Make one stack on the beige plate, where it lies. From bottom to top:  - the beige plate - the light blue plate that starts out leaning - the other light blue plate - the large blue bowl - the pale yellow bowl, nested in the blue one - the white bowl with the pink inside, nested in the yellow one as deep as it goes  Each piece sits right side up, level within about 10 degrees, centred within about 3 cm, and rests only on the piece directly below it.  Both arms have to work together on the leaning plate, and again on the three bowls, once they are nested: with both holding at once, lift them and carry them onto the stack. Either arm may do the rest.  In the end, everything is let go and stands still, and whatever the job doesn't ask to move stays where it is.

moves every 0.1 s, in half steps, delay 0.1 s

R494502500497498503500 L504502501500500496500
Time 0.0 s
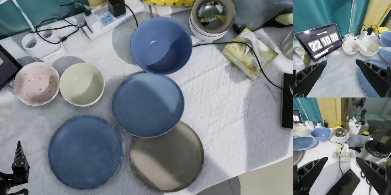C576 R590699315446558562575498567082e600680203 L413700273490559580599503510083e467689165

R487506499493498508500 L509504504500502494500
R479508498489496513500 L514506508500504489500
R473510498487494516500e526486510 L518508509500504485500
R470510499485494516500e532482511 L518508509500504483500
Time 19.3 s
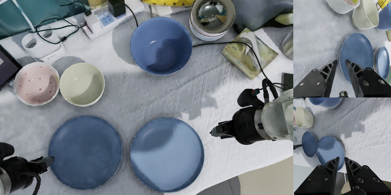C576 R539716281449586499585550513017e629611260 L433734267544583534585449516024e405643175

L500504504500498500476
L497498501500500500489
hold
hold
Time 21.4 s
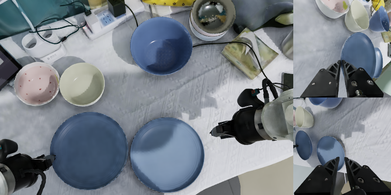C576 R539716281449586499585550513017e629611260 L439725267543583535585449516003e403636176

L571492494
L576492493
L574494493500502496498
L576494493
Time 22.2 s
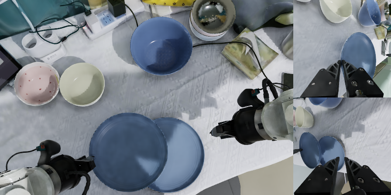C576 R539716281449586499585550513017e629611260 L463722266544583534584448516003e405645176

L582498494500500496498
L548498498
L547508495
L557522497
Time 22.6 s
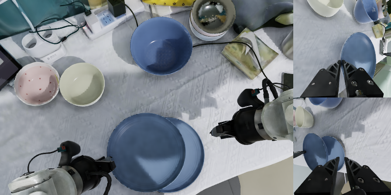C576 R539716281449586499585550513017e629611260 L475723266545582535583448517003e408654178

L565520493
L553524495
L553532497
L536524495
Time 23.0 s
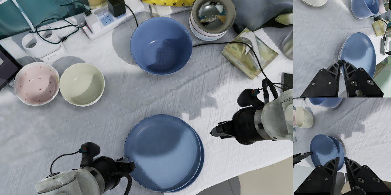C576 R539716281449586499585550513017e629611260 L486728266545582535584447516003e413664180

L510516496
L496514499
L501510496501500498516
L502502494501502498516
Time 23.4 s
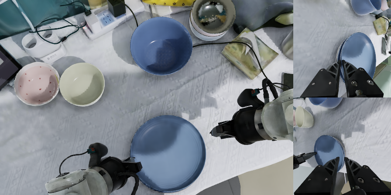C576 R539716281449586499585550513017e629611260 L489731266545582535583447516005e415667180

L488482491498500499514
L477460489
L474452500499500502508
L476452512499502502507
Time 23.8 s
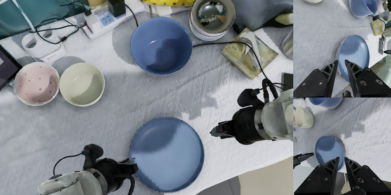C576 R539716281449586499585550513017e629611260 L486726265546582535582446517021e413664179

L485470511
L492492503
L500502496
L500504496
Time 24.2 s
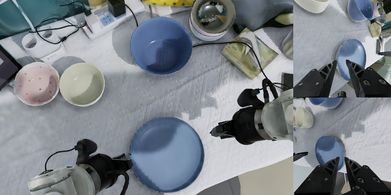C576 R539716281449586499585550513017e629611260 L484721267546582535583446516026e411662181

L500504496
L500502496
L499502497
L499502497
L499502497
L499504497
L499504497
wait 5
L497502503501498503500e499500502
L486504518500492504500e500504511
L473506541501486509500e499508525
L459510559501480513500e497510540
L449510570502476516500e495508552
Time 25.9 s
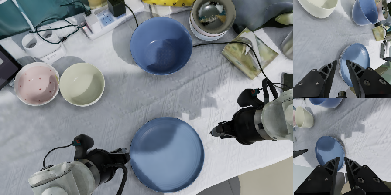C576 R539716281449586499585550513017e629611260 L480722272539584538584451522026e411663185

L440508575501474520500e495504562
L435504577499472523500e494500571
L430496578499470523500e493492577
L426490572497470525500e493484577
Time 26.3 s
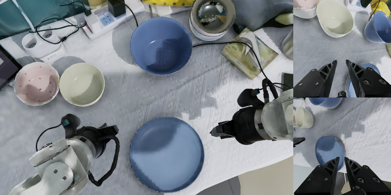C576 R539716281449586499585550513017e629611260 L468724287518588543585463539026e410663197

L426484563496470526500e496476576
L430478556499472525500e495470571
L435474545497476523500e495468561
L443474535498478521500e497470551
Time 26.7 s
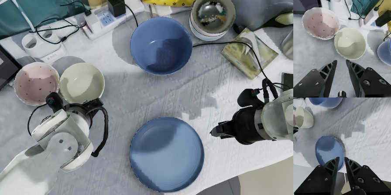C576 R539716281449586499585550513017e629611260 L453721299493590542580480557026e409659212

L456478525499484514500e498474538
L475486514499490508500e498484521
L489492506500494504500e501494509
hold
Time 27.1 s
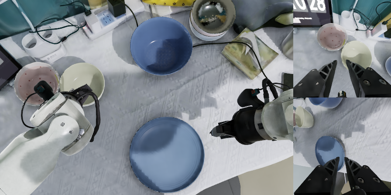C576 R539716281449586499585550513017e629611260 L446717303481590540575487565026e409654219

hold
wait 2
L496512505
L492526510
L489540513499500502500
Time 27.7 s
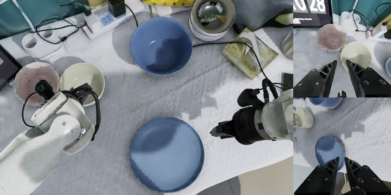C576 R539716281449586499585550513017e629611260 L445718304480589540575487565026e409655219

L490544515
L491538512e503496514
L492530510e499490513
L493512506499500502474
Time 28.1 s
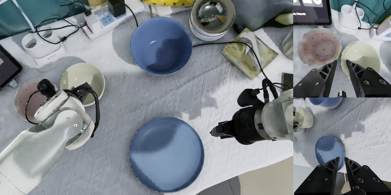C576 R539716281449586499585550513017e629611260 L443726307480589540575488565026e410656221

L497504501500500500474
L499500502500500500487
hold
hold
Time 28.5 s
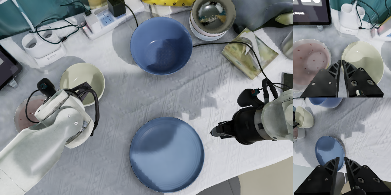C576 R539716281449586499585550513017e629611260 L443727307479589540575488565003e410655222

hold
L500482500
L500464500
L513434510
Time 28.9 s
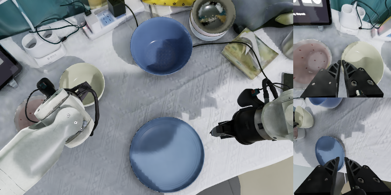C576 R539716281449586499585550513017e629611260 L443725307479589539575489565003e410654222

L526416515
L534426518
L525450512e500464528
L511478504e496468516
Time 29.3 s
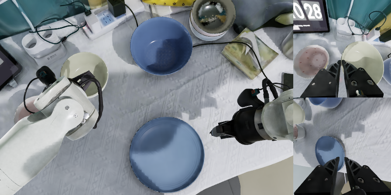C576 R539716281449586499585550513017e629611260 L448711309479589539575489565003e410651226

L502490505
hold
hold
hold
